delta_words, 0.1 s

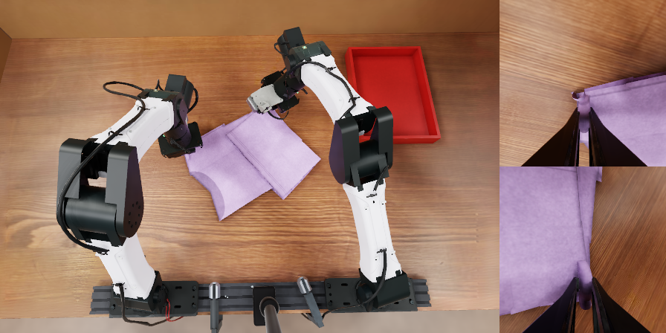R 41 768 436, -48 88 0, -54 -30 79, 12. L -173 771 297, -2 100 -1, 96 2 29, 11. Camera 791, 0 95 31, 100 0 0

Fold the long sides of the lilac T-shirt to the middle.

R close 12 L right 0 close 11
